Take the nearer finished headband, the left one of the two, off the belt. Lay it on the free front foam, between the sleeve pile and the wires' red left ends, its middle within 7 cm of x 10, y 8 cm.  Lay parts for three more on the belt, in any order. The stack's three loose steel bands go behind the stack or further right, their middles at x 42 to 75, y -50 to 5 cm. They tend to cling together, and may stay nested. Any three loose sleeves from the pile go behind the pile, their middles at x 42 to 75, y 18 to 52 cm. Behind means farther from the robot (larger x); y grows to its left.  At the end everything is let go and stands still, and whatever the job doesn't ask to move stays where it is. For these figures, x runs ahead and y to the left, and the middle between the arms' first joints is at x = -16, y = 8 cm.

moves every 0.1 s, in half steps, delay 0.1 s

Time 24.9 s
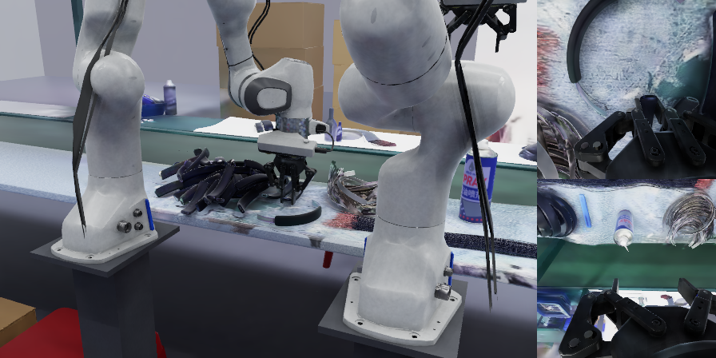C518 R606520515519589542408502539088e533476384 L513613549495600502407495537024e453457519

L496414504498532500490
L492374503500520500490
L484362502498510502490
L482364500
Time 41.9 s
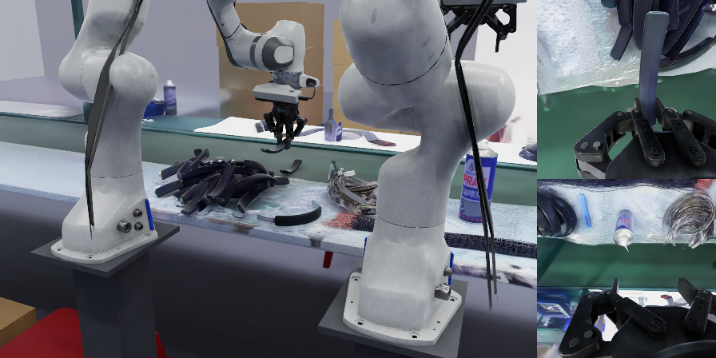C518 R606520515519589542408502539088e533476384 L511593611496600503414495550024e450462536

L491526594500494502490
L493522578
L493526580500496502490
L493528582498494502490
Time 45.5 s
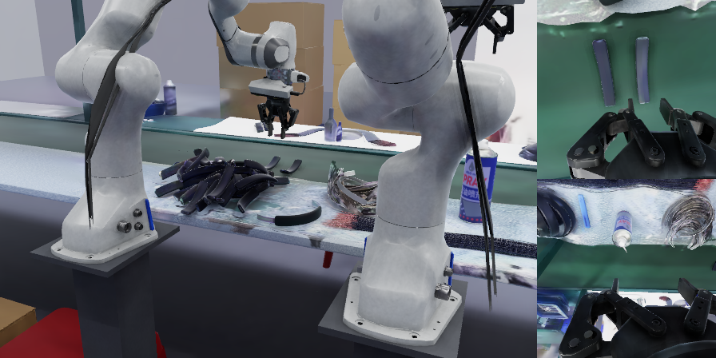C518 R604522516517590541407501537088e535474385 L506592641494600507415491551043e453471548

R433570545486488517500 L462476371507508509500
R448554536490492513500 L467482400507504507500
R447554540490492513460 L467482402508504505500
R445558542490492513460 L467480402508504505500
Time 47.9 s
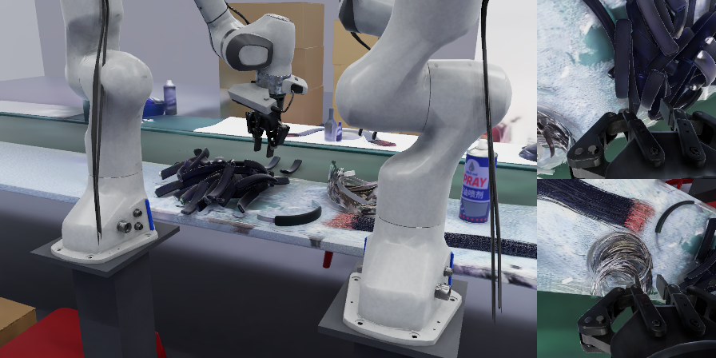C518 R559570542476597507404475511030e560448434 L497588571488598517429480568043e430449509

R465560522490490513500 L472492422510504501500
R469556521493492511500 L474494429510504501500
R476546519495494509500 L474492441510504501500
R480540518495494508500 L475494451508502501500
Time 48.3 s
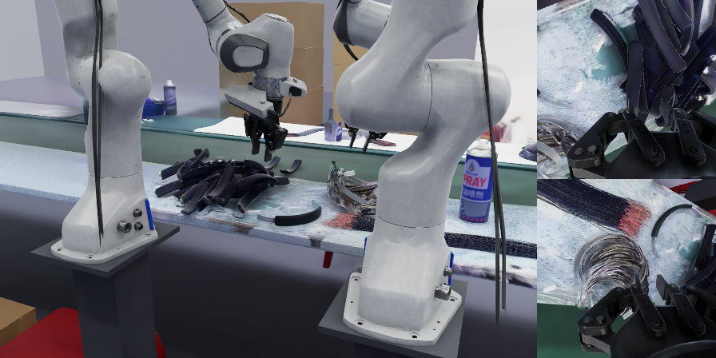C518 R554579543471596501405471508030e561448446 L496587561488598519431479569043e426448503

R482532514497496506500 L476494459508502501500
R487526513497496506500 L478494465508500501500
R487522511499498506500 L480496466508500503500
R489520511 L479496468508500503500
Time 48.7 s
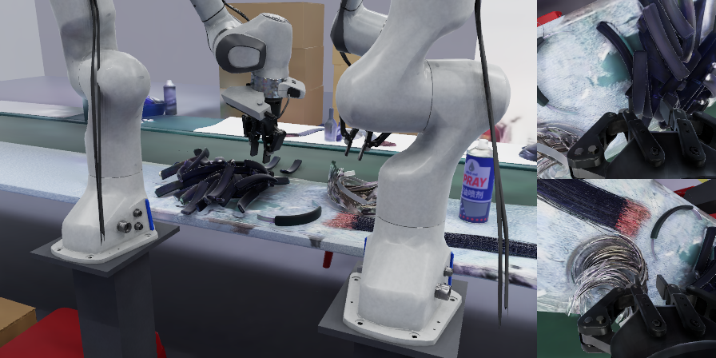C518 R552583544469595498405469506030e561449451 L495587557489597520432478570043e423448501

R489520511499498506500 L479496468506500503500
R489520509 L477496469506500503500
R491516509 L479496475506498503500
R493510509 L478496479506498503500
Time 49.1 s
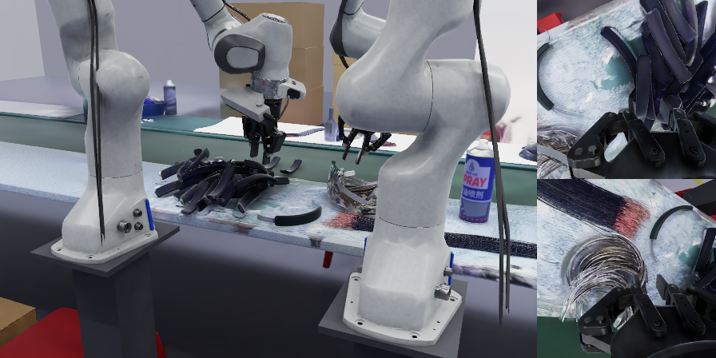C518 R551586544467594496406467506030e561450454 L495587555489597520433478571043e422448500

R495506509 L480496482506498503500
R495502509 L480496484506498503500
R497502508 L480496484506498503500
R497502508 L479496486506496503500
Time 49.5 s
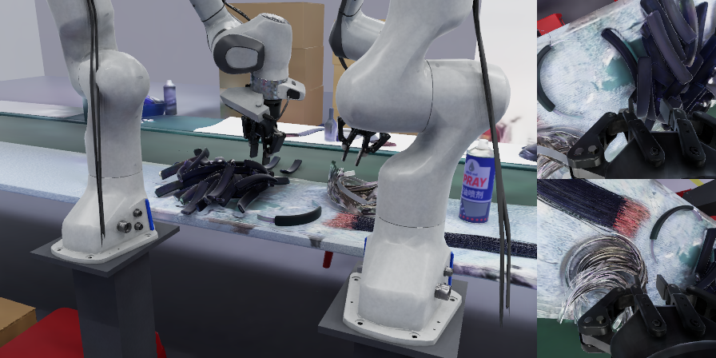C518 R550586544467594496406467506030e561450455 L495587554489597521433477571043e422448499

R497502506 L481494488506498503500
R498502504 L485494494
L490494499
L496496502
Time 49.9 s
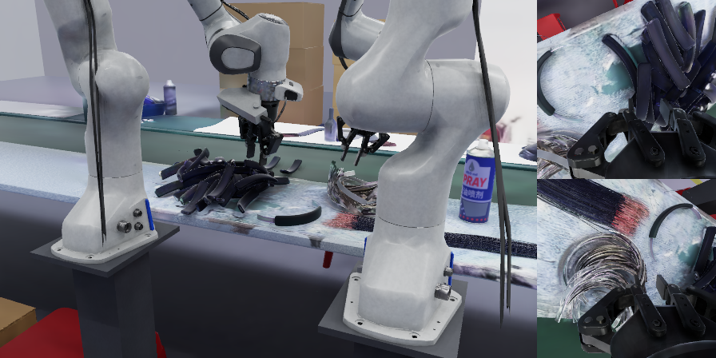C518 R550586545466594497406466506030e561450456 L493587552488597522433476570043e420448498

hold
hold
L502504502
L504504500
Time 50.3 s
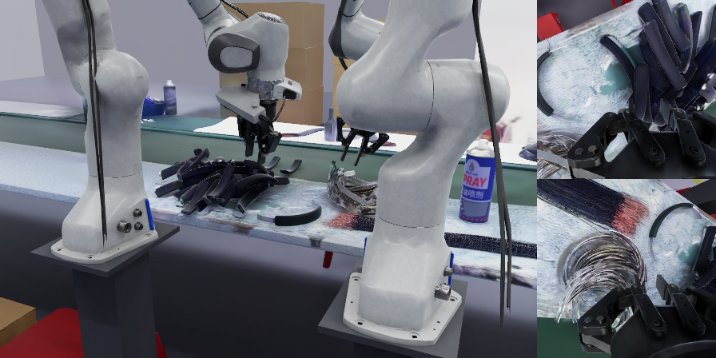C518 R550586545466594497406466506030e561450456 L492586552488596523433475570043e419448497

L504504500
L504504500
L504504500
L504504500
L504504500
L504502502
L504500502
L504500502
hold
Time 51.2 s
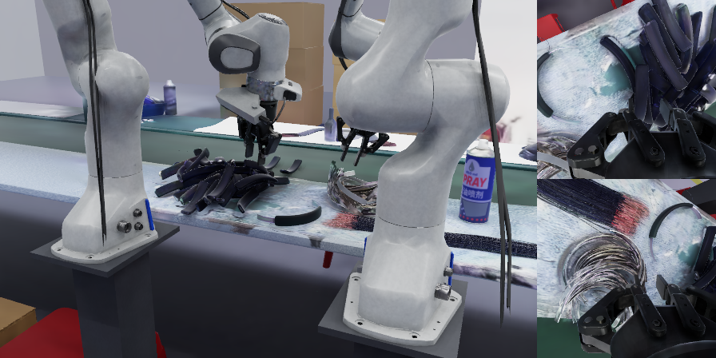C518 R550586545466594497406466506030e561450456 L492587552487597523433475570043e419448497

hold
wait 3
R494518499 L497518506
R488536499 L497536510
R482554498 L494552513
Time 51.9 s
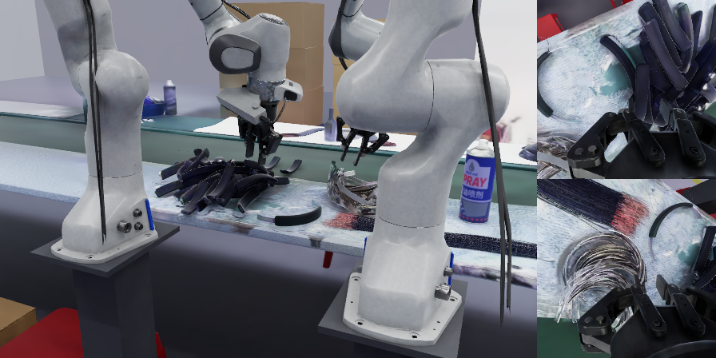C518 R550587545466594498406466506030e561450457 L492588552487596524433474570043e421448499

R479568494 L494564515
R479568492 L494562513
R483560492 L497554512
R487548492 L499542508
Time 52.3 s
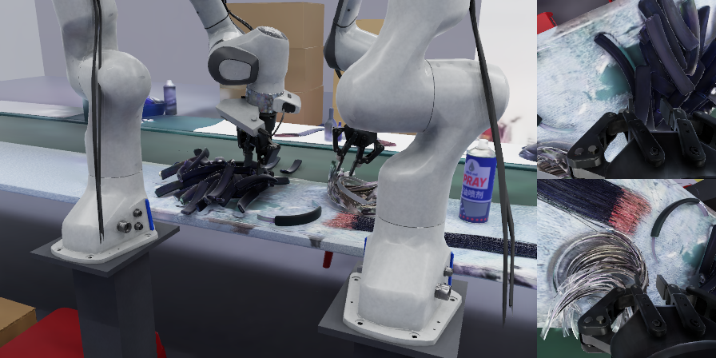C518 R547595545466594497406466506030e560452463 L491596555486596523433473570043e427449503

R489536495 L503532506
R491526495 L505524507
R490520497 L506518505
R492518497 L506516505
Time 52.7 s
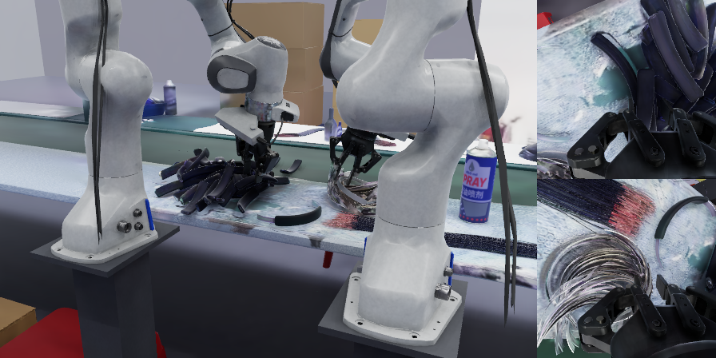C518 R546599545466594497406466506030e559453466 L490600555486596523433473570043e431449507

R492516497 L506512505
R494512497 L506510503
R496510498 L506506503
R496510498 L506504503
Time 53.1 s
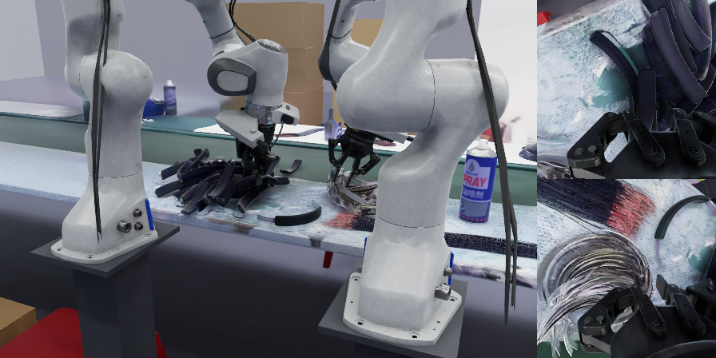C518 R545600545466594497406466506030e559453467 L490601556486596523433473570043e433449508

R496510498 L506502501
R496510496500498498470 L504502500499500494460
R498510496500498498470 L502502500498500496460
R500506496500500500473 L498502498498500498460
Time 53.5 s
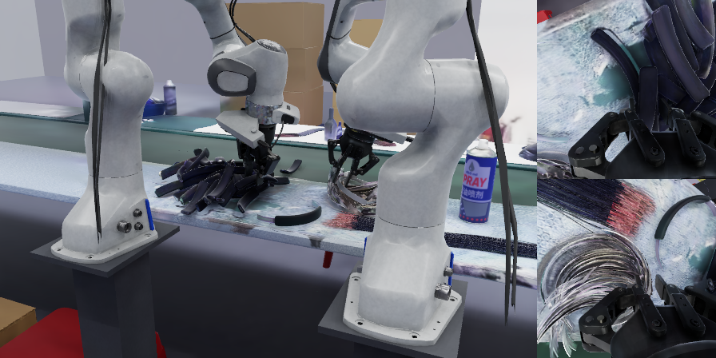C518 R545601545466594497406466505017e559453468 L491601556487597523433475570031e433449509

R500502496500500500483 L496502496498500498469
R501500494500500500486 L497504494498500500475
R501500494500500500486 L496504496498500500475
R500486496500500500486 L496492496498500500475
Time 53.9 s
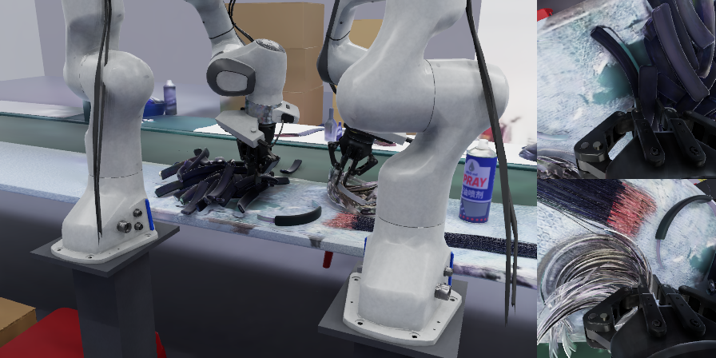C518 R545601545466594497406466505014e559453468 L491601556488597523433475569024e433449508

R500472496 L496482496
R500444496 L496460496
R500416496 L496438496
R501378494 L496408498
R503350494 L492384495
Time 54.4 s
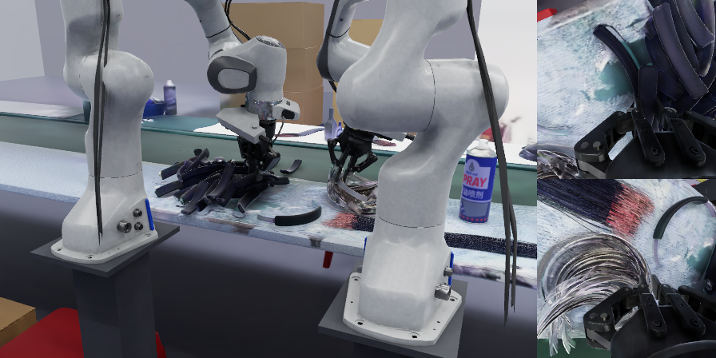C518 R544596545466594496406467504013e559452463 L492597557489597521431477569024e429449505

R509352495 L491384493
R511366491 L491392491
R512408485 L489424489
R512446483494504497490 L489452487
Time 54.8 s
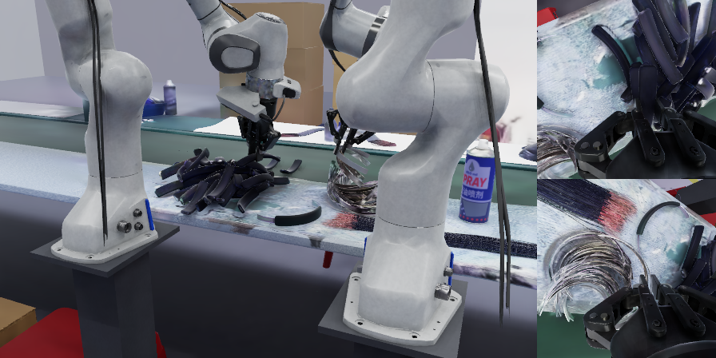C518 R543580547465594499406466503013e560449452 L492585557489597524432475569024e420448498

R512472483492504497490 L489474487
R512486483492502497490 L490486485496502504490
R514488483492502497490 L490488485496502504490
R514488485492502497490 L491488487
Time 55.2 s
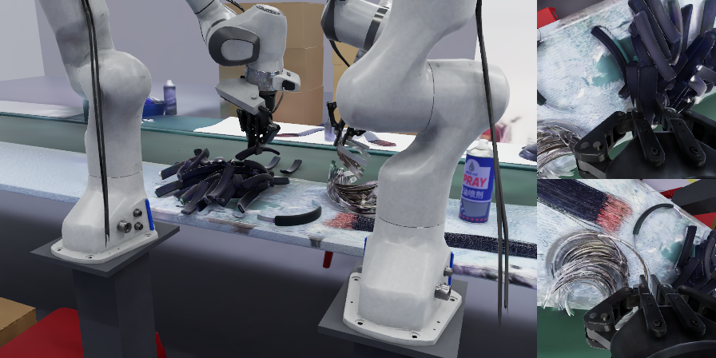C518 R544577546466594498406466503013e560449448 L492582557488596523432475569024e416449495

R511486489494502497490 L495488491
R507486495 L496492496
R502488498 L498496500
R500492500
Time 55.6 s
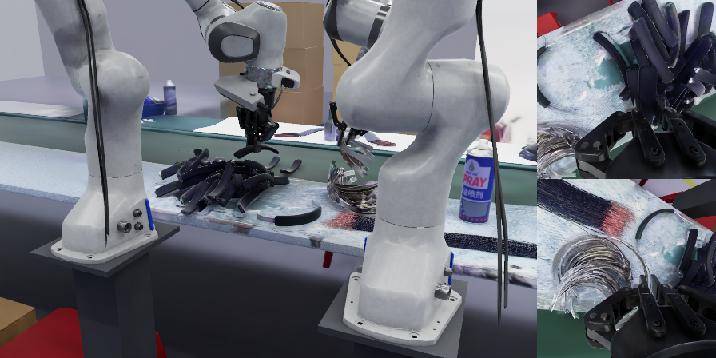C518 R545576544467594496406467505013e560449447 L491580556488597523433475570024e414449494

hold
hold
hold
hold
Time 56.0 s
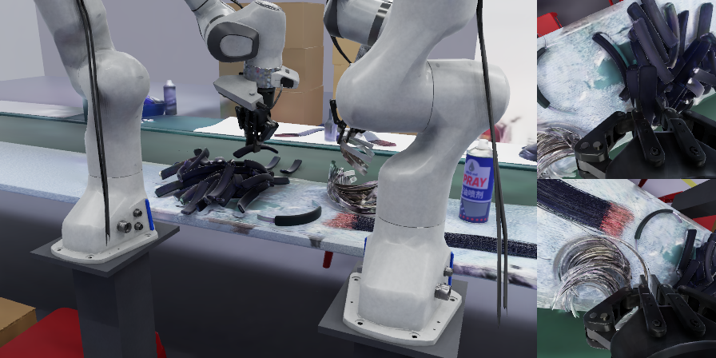C518 R545575544467594496406467505013e560449447 L491580556488597523433475570024e414449494

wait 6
R514504518498504498490 L500502522498498498490
R526504533495506493490 L497502544498496496490
R544504557491510487490 L494502572499492494490
R556504575490514485490 L495502594499492492490
R557504583488514485490 L497502602499492492490
R559506587486514484490 L498504606501492492490
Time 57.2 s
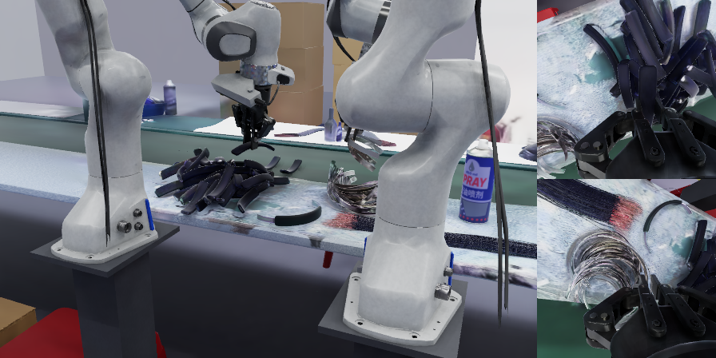C518 R553574551474596495404474512013e561449453 L489580565490597520428479566024e416449497

R558508589486514484490 L500504609501492492490
R560508591486516482490 L500506611503492494490
R541508569489512489490 L503506585502496496490
R540508571489512487490 L502506587502496496490
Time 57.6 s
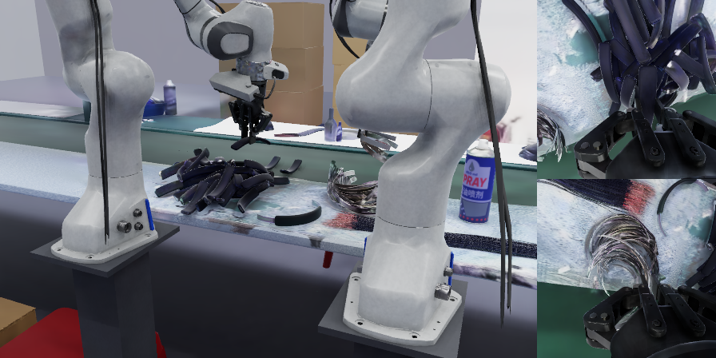C518 R562574562481598491403483520013e562452463 L487580579492598519424482562024e420448502

R542508573487512487490 L504504591503496494490
R551504582488512485490 L501502603503494492490
R537504567489510489490 L501504583503496494490
R540510571489510487490 L501504585501494494490
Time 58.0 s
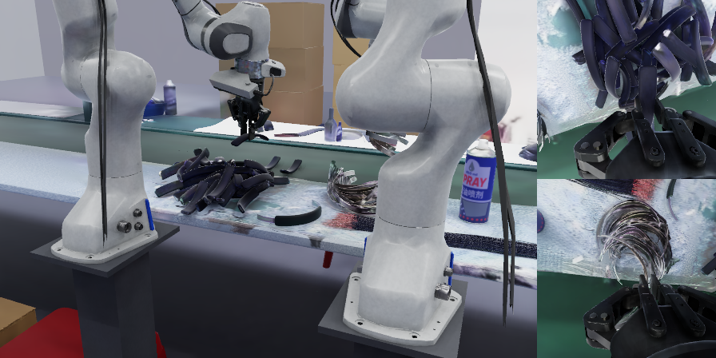C518 R568574569487598488404490525012e562455471 L486580589493598519422483560024e423448507

R544516573488512485490 L504506589499494492490
R553518582486514482490 L503504601499492490490
R537518567489510489490 L503504583501494492490
R539532567489512487490 L502508587501494494490
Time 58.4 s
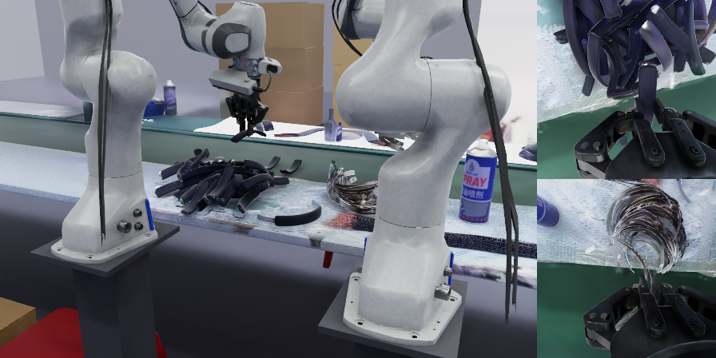C518 R577575579494598482405500532012e563460482 L484580601496598518419487557024e427449513

R541544565488514485490 L504510589501494492490
R547552570486516480490 L503512601501492492490
R532542558489510487490 L503510583501494494490
R528554555489510487490 L501522585501492494490
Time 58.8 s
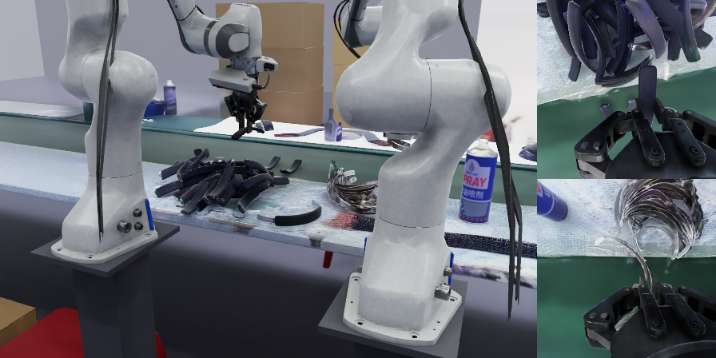C518 R584581586501597477408510538012e564468492 L483581612498599517416489553024e431451519

R529564550490510485490 L502530587501492492490
R535574550488512483490 L501538597501490490490
R522560541491510487490 L499532580503494492490
R520568540492510485490 L499542580503494494490
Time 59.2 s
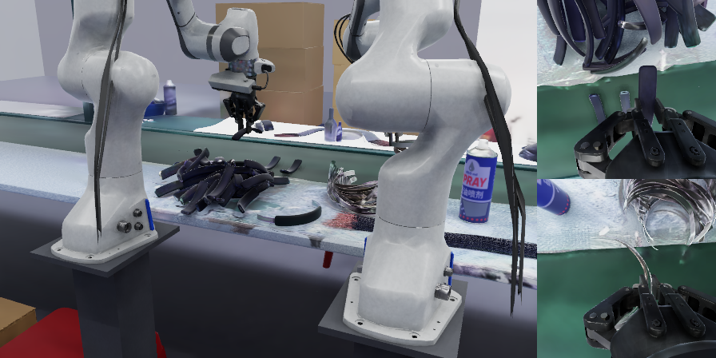C518 R590589590506596472411518543012e565476500 L482584622501599516413493549024e436454527

R520572538490510485490 L501550579503492494490
R522580541488512483490 L503560585501492492490
R514564536491508487490 L502548571503494494490
R508566533493504489490 L502556571503494492490
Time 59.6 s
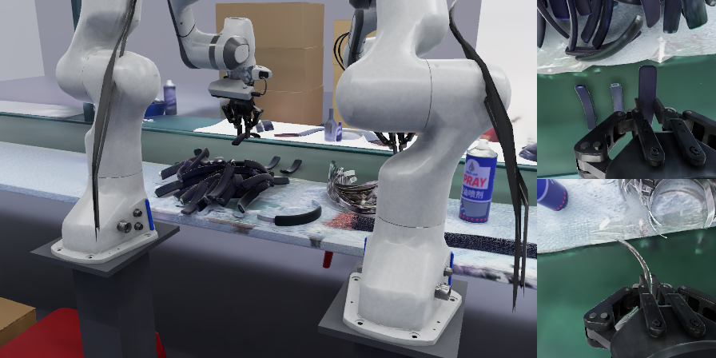C518 R594598593510594468415525546012e565484507 L481590630502599515411495546024e440457534

R503564528497502494490 L504560571501492492490
R501564524497502494490 L506568575501490490490
R498562520 L504582573501492492490
R496558518 L505594567503494492490
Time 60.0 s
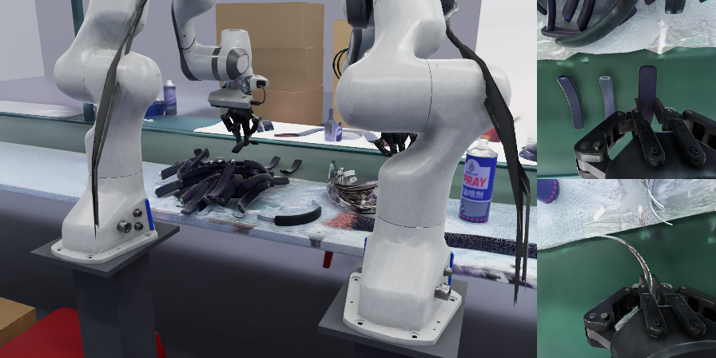C518 R596607595513593465417530548012e565492512 L480598638505599515409498542024e443463542

R494542517 L509574549503496494490
R492532517 L510560535
R492526519 L513546528
R492518519 L514532522
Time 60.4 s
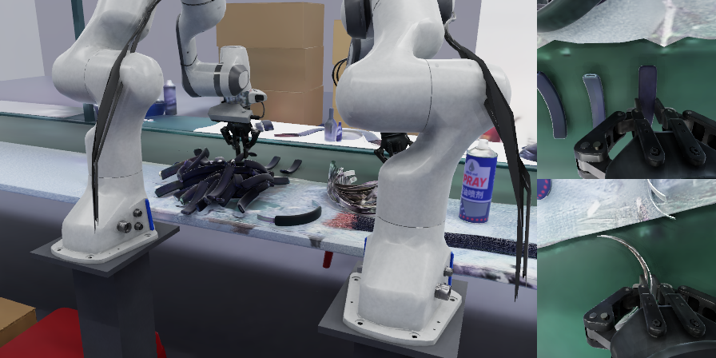C518 R597613595514592463418531547012e565497514 L479610643505599514408499540024e446470551

R490516517 L510526517
R490514515504498500521 L508516515
R490512513504498500521 L506508515
R490512513504498500521 L506504515502500496519
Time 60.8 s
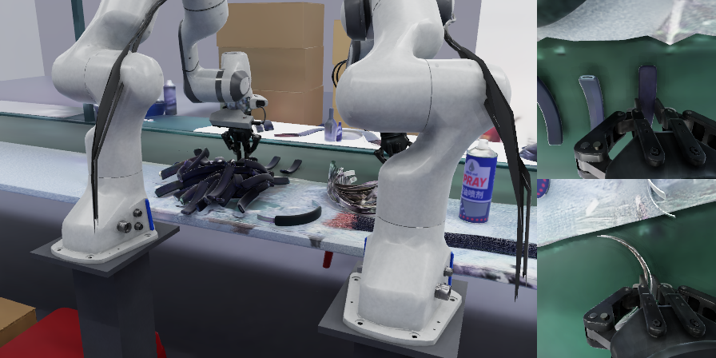C518 R597613595514592463418531547017e565498514 L480613643505599514408499540024e447472553

R490512513504498500512 L507502513502500496519
R488496519508498501500 L505502511502500496519
R485482526512498503500 L503504506502500498512
R481454530518498504500 L502490502
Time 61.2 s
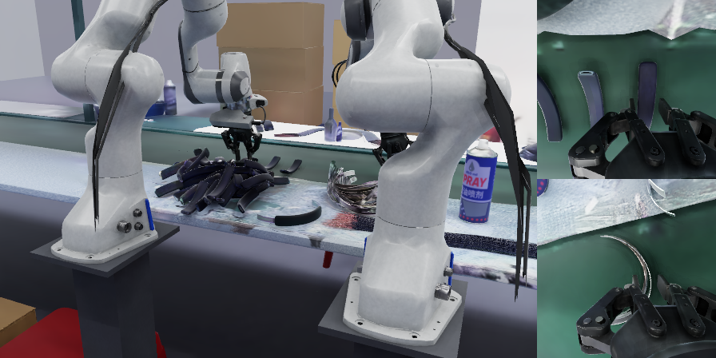C518 R597613596514593465418530548034e565497514 L480614645507599516408500540043e447473554

R478428532521498506500 L502476500
R475430521519498506500 L502472498
R480408498525498511500 L499446494
R485394476531498514500 L495422489496500502500
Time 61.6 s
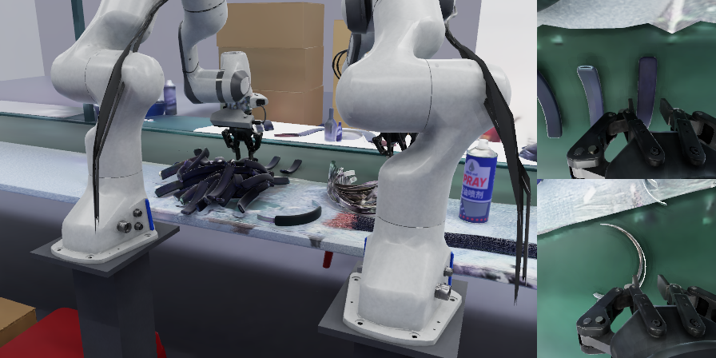C518 R597605602515595473417527550034e565492511 L481612646507598517408500540043e446473554

R497384441534498516500 L484390482494500503500
R506378410536496516500 L473366475491500505500
R511380386536494518500 L459356469491500505500
R510386374536494518500 L450356462491502507500
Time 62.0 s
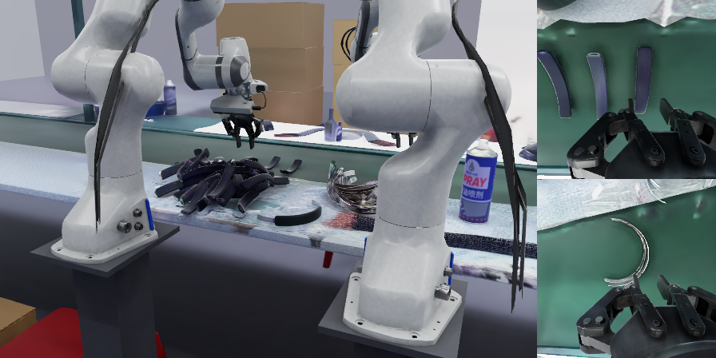C518 R602587600512599492417515553034e566475498 L481597648509598516408502540043e443467548

R501408383530494517500 L450380458491502507500
R492428396526494515500 L453404454493502509500
R480458425517494512500 L461442457493500507500
R475482451511494509500 L468472460493500507500
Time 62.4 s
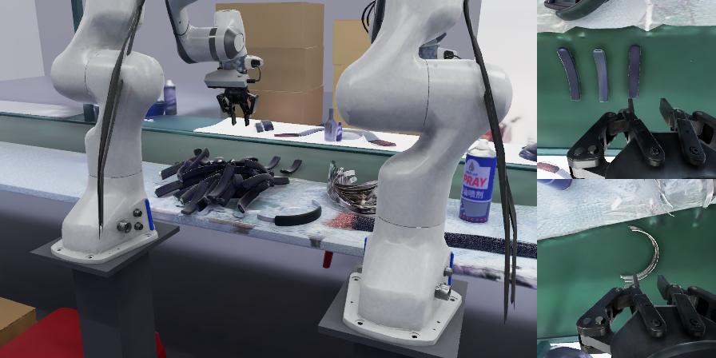C518 R606574589508600503416505554034e568461483 L478582647509598515409502540043e439460541

R473498473507494507500 L474490465493500507500
R476506485506496505500 L477496469495500508500
R479508492506496505500 L479496471495500508500
R479504494506496505500 L479494473495500508500
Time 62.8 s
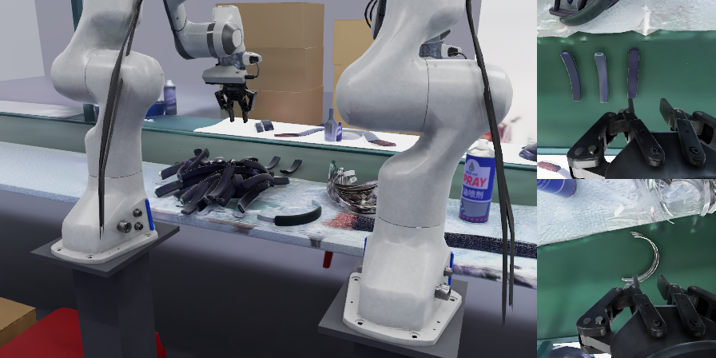C518 R605573585507600505416503554034e568458477 L477581646508599514409502541043e437459539

R481500494504496504500 L482492478495498506500
R487496494 L488490483
R492494495 L495492489
R496496498 L503496494
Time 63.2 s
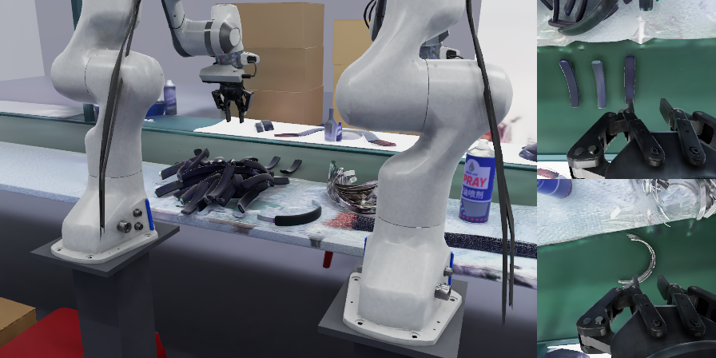C518 R603573584505600507415501553034e567458477 L474580643506599512409500541043e436458537

L504500498
L504504500
R502504502 L502504502
R502504502 L500504504
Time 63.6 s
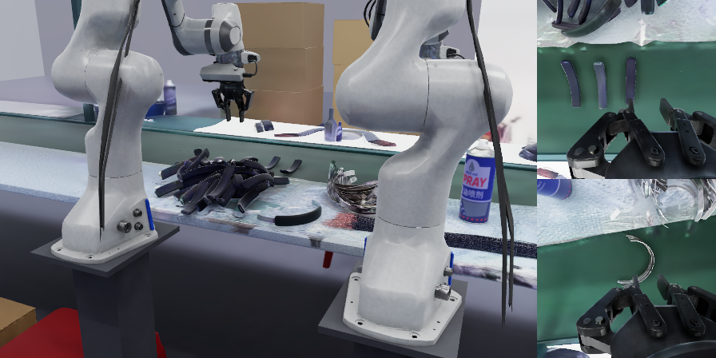C518 R602573583505600507415500552034e567457475 L474580642506599512408500540043e436458536

R502502504 L499502506
R502502504 L501502506
R502502504 L502502504
R502502504 L504502504
R502502504 L504502504
R502502504 L502502504
R502502504 L502502504
R502502504 L502502504
R502502504 L502502504
R504502504 L504502504
R504502504 L504500504
R504500504 L504500504
R502500504 L502500504
R502498502
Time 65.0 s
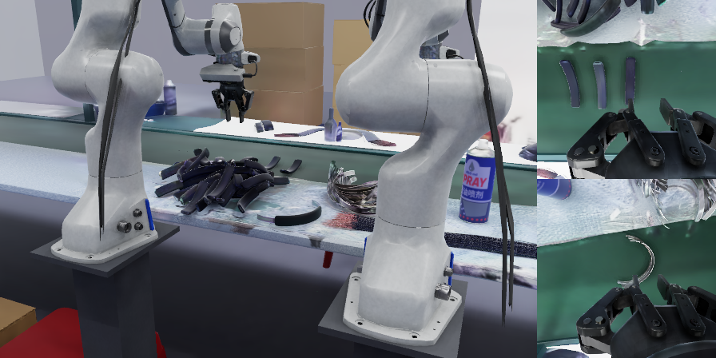C518 R602573584505600507415500552034e567457476 L474580642505599512408500540043e436458537

hold
hold
hold
hold
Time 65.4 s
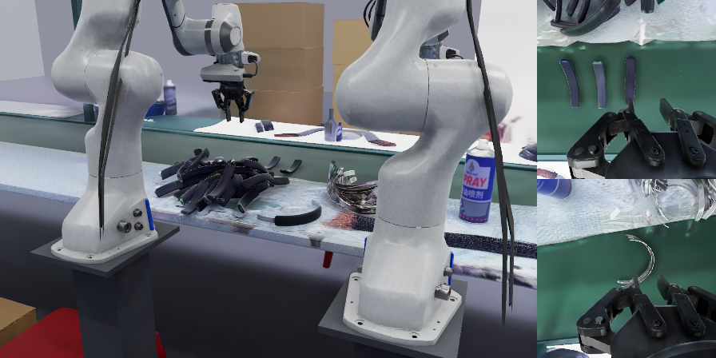C518 R603573584505600507415500552034e567457476 L474580643505599512408500540043e437458537

done
